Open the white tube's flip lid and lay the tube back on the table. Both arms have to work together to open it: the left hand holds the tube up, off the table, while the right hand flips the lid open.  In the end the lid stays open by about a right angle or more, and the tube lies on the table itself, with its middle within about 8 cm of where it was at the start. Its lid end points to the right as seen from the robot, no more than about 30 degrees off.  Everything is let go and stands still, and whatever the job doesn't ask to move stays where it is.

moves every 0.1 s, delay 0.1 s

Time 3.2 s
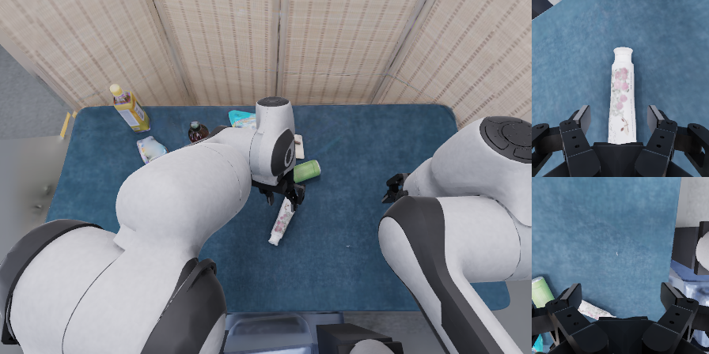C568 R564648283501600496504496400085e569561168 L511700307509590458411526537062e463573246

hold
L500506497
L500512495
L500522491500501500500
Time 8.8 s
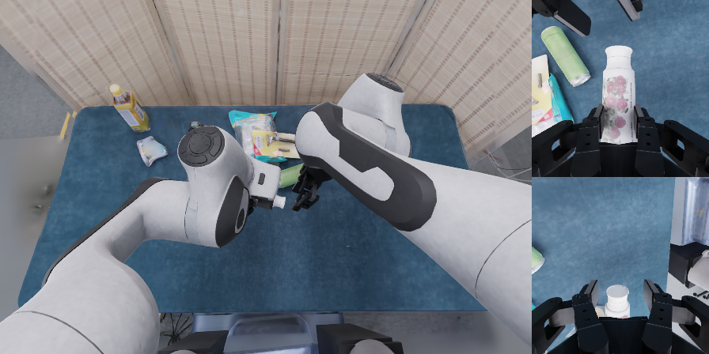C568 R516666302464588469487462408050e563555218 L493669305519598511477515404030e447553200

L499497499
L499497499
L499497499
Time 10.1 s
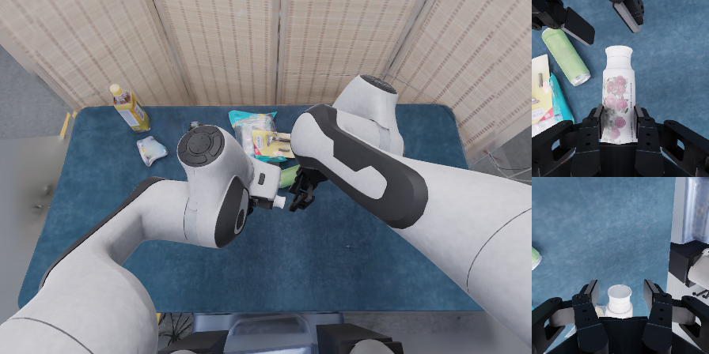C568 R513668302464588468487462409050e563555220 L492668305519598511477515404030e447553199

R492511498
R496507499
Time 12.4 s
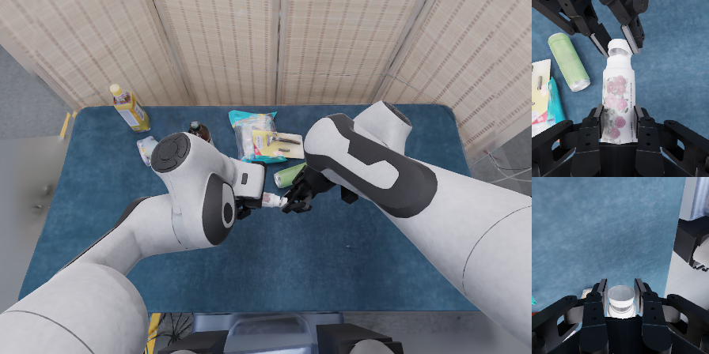C568 R511673301442578476486462409029e564555220 L491671304535593510488515402030e445553200

R500503499504508521490 L498510497498494483490
R499503499504508521490 L498510497498494484490
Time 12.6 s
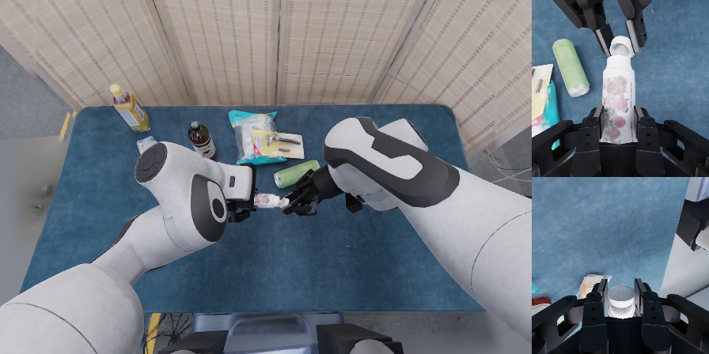C568 R511674301430569482486462409029e565555220 L491673303546588510495515401030e445553201

R498504498504508521490 L499510497498494484490
R499504499504507521490 L500510497498494484490
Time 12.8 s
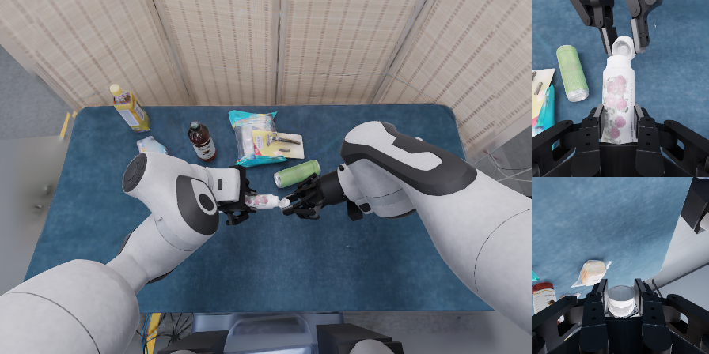C568 R511674300420558489485462409029e566555221 L491675302555582511501513401030e444553203

R498503499504507522490 L500510497498494484490
R498503499504508522490 L501510497498494484490
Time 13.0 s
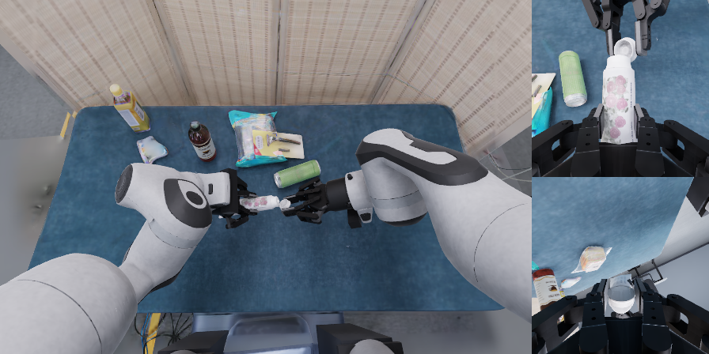C568 R511675300411546495486462409029e566556225 L491677302564576513507511401030e444554205

R497503499504508521490 L502509497498493484490
R497502499504508521490 L502509497498493484490
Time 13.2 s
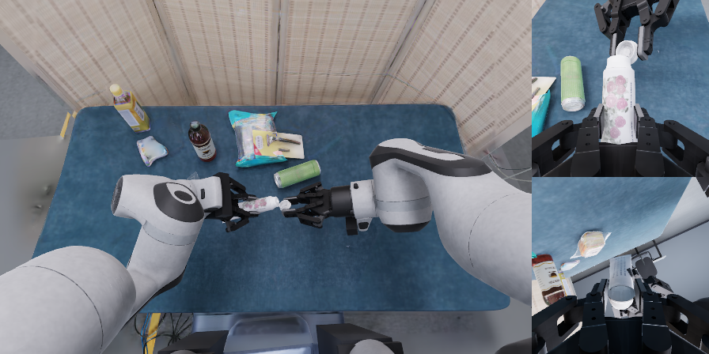C568 R511676300405532502485462409029e567558230 L492679301572568515513508401030e444554208

R496502500504508522490 L502509497498493484490
R496502499504508522490 L503509497498494484490
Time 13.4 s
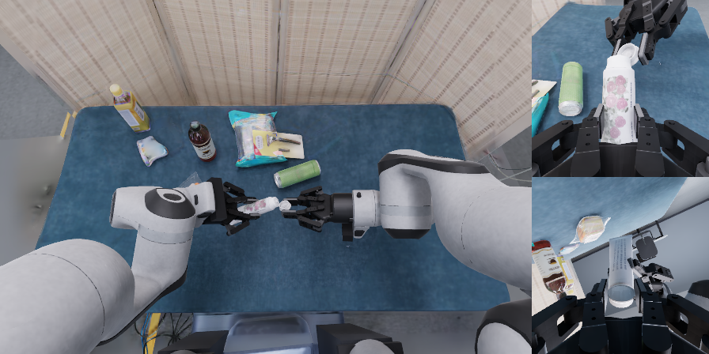C568 R510676300402518508485462409029e568561236 L492680300579559518519504402030e444555212

R497502499503506518490 L503508497499495486490
R497500500503505515490 L502505498499495489490
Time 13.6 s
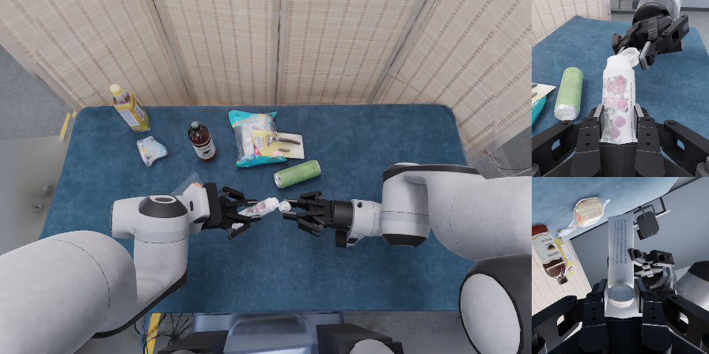C568 R510678299401500516485462409029e570565245 L493683299585548521524500403030e445556217

R497498501501502508490 L501501500500497495490
R498498501500500503490
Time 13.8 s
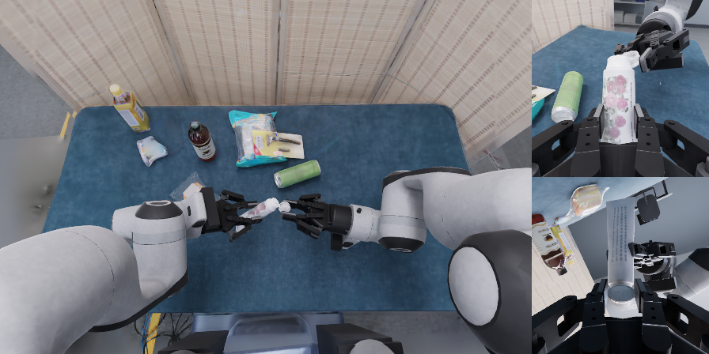C568 R510678299402494518485462409029e570568249 L494683299587545522526498403030e445556218

R498497502 L499500502
R498497501
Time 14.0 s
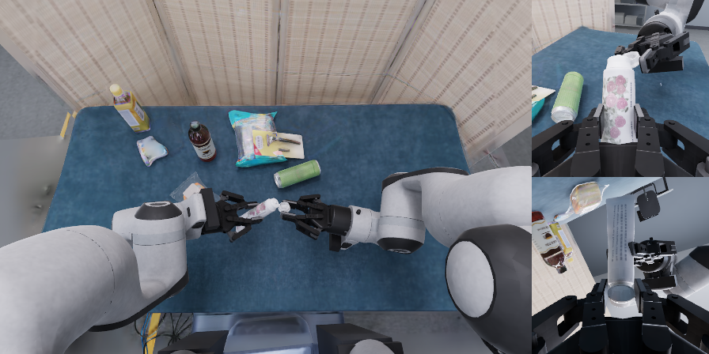C568 R510678299402494518486462408029e570568250 L494683299587544523526498404030e445556219

R498499500
R498499500
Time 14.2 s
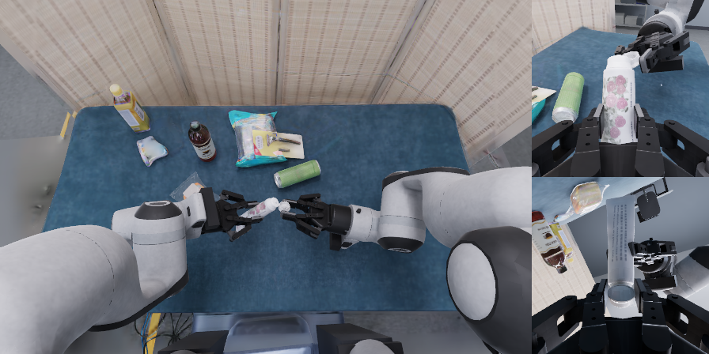C568 R510677300402494518486462408029e570568249 L494683299587544523526498404030e445556219

R498498500
R499498500
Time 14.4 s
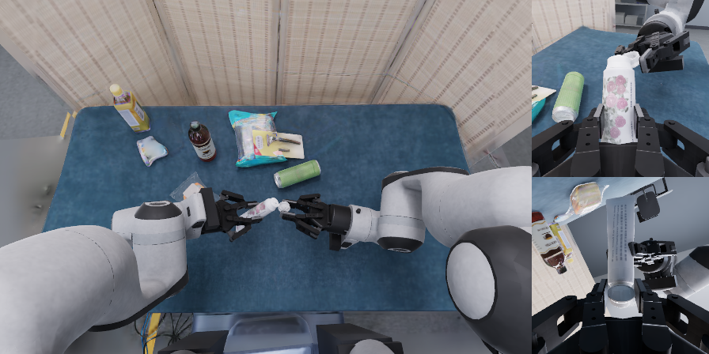C568 R510678300402494518486462409029e570568249 L493683299587544523527498404029e445556219

R499498500
hold
